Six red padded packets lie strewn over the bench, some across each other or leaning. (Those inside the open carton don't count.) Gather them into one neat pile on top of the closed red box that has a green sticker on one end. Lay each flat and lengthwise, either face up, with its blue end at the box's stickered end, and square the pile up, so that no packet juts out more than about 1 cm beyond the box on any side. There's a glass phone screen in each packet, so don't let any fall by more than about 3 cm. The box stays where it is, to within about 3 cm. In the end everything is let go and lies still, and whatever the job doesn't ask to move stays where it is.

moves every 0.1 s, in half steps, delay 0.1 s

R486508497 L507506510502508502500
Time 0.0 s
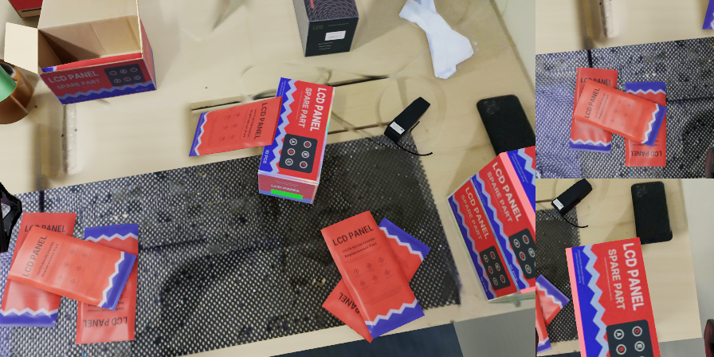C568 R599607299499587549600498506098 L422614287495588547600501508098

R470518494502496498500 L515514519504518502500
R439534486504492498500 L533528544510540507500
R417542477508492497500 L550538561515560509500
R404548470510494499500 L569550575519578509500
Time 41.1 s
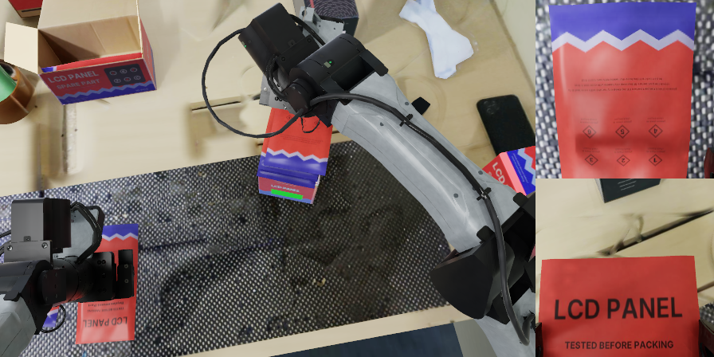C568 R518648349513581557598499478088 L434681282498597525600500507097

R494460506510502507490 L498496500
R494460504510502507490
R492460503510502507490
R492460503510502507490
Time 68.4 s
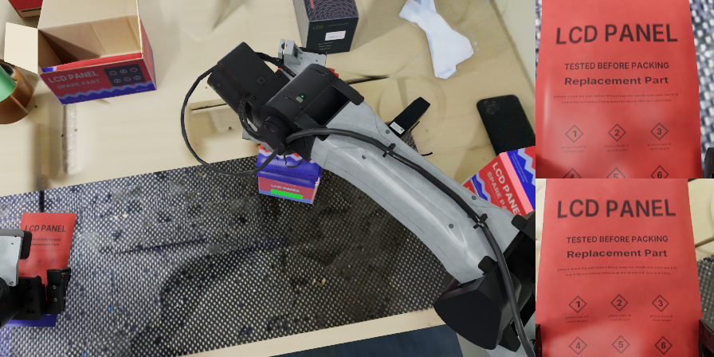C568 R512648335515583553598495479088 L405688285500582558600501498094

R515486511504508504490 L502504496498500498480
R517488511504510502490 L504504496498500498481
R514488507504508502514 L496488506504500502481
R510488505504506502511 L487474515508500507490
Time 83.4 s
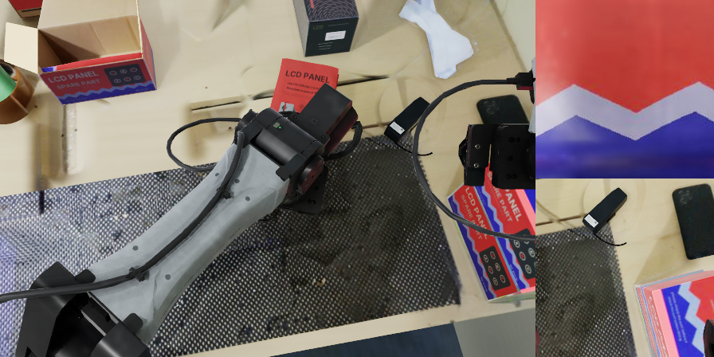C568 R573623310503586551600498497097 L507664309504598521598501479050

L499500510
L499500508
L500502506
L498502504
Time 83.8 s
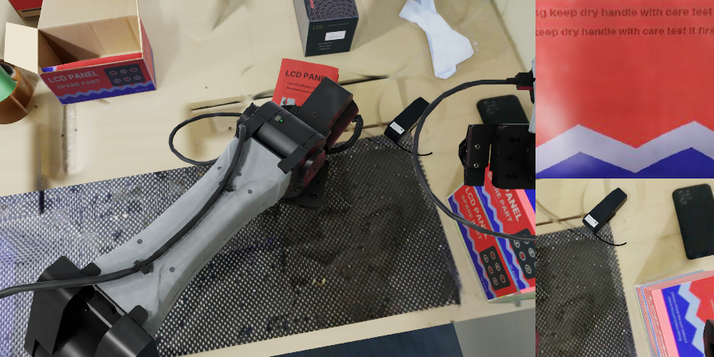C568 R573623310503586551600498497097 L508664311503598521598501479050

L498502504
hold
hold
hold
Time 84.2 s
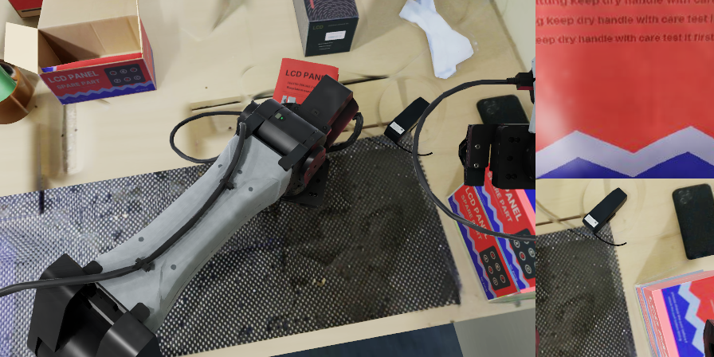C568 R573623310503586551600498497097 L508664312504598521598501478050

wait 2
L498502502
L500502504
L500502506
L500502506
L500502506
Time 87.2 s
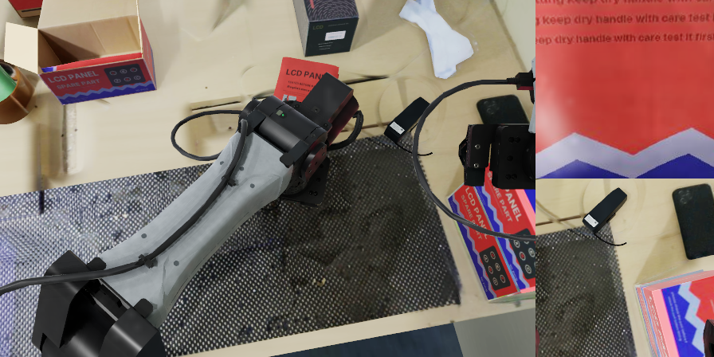C568 R573623310503586551600498497097 L508665312504598519598501478050

L498500504
L498500504
L498500504
hold
L498500504
hold
L495498488
L492496473
L461480459
L431460447
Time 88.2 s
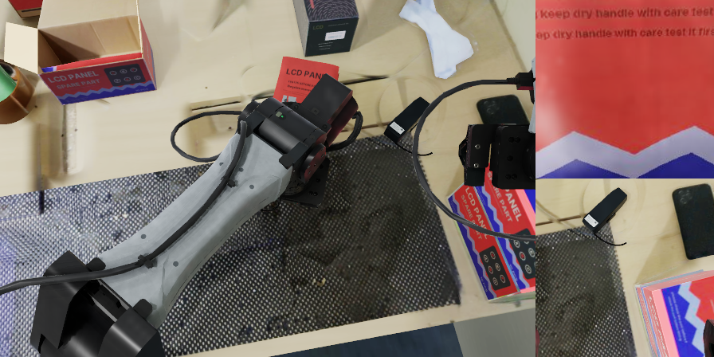C568 R573623310503586551600498497097 L508665312504598520598500478050

L398428459500498500540
L385400483504502496540
L376396492502504496527
L378408490500508498509
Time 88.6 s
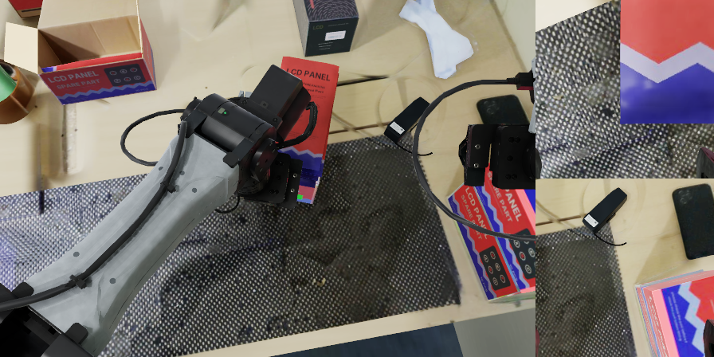C568 R573623310503586551600498497097 L491657311502598521599501484091

L399422487498512498500
L421422489500516496500
L451428487503516492500
L473436484505516490500
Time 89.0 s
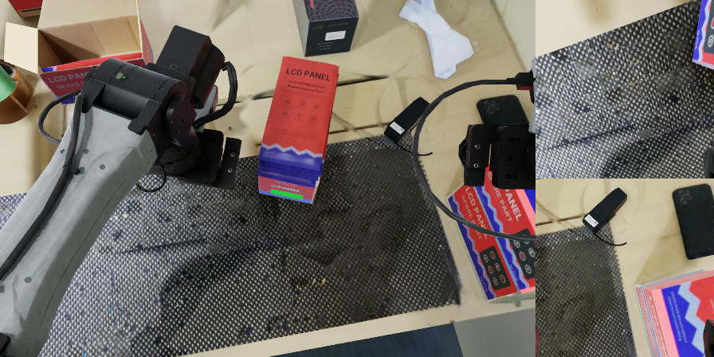C568 R573623310503586551600498497097 L471649314498598519599504485097

L493450478505514490500
L506460474503512492500
L512464473503510492500
L514464473503508492500
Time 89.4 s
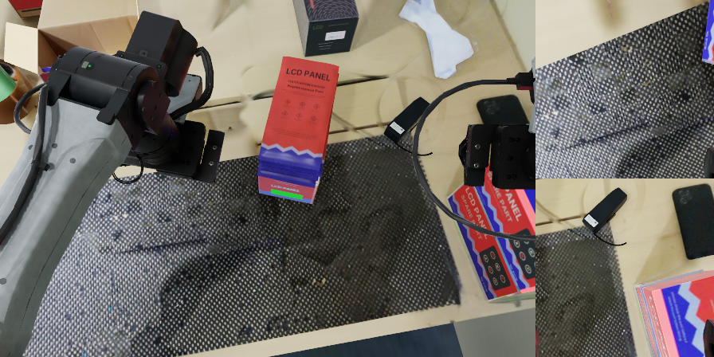C568 R573623310503586551600498497097 L468646315500598519598504482097

L514466473503506492500
L512466473503506492500
L512466473503506492500
L512466473503506492500
L512466473503506492500
L512466473503506492500
L512470477502506494500
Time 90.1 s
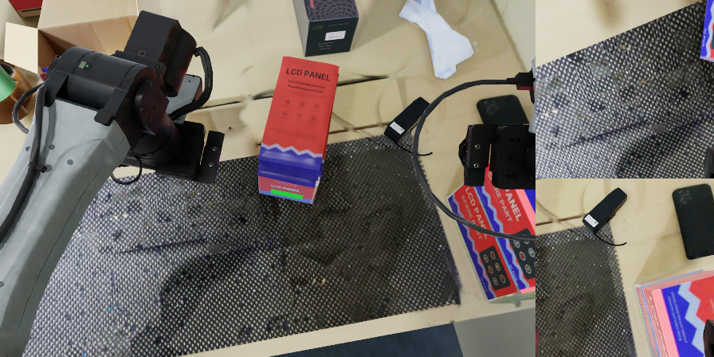C568 R573623310503586551600498497097 L468645314501598520598503482097

L509482485500504496500
L507498492
L506504496
L504504496
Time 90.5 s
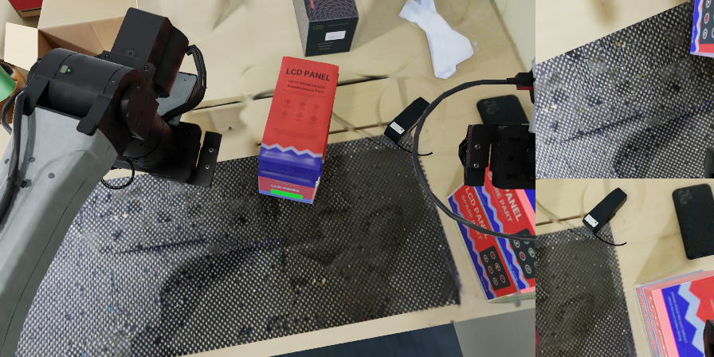C568 R573623310503586551600498497097 L468641312503598521598501481097

L504504496
L504504496
L504504496
L504504496
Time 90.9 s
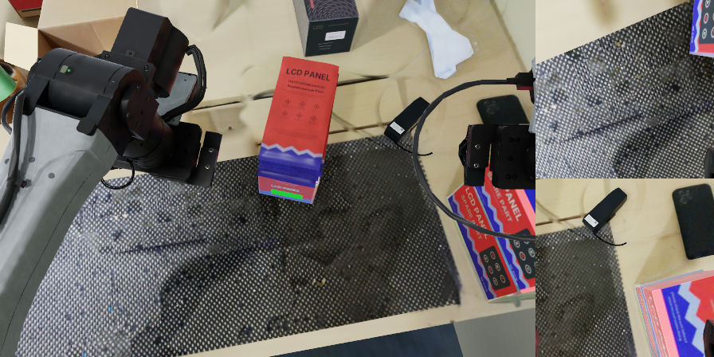C568 R573623310503586551600498497097 L468641312503598521598501481097

L504504498
L504504498
L502504498
L502504498
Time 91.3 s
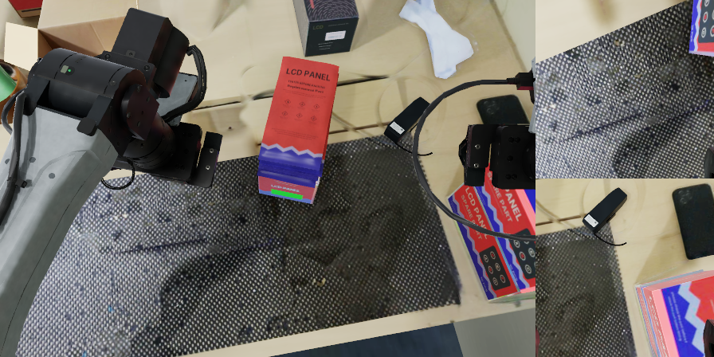C568 R573623310503586551600498497097 L468641312503598521598501481097

L502504498
L502504498
L502504498
L502504498
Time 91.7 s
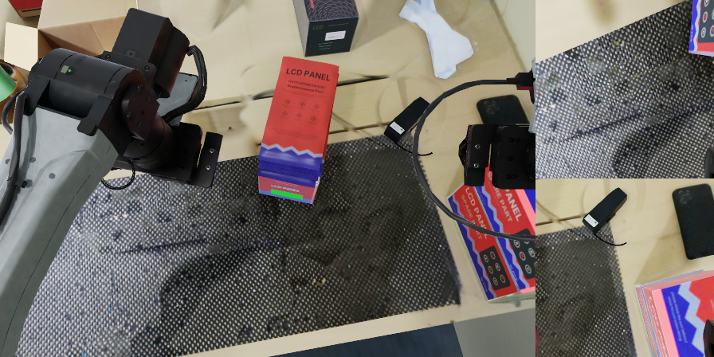C568 R573623310503586551600498497097 L468641312503598521598501480097

done
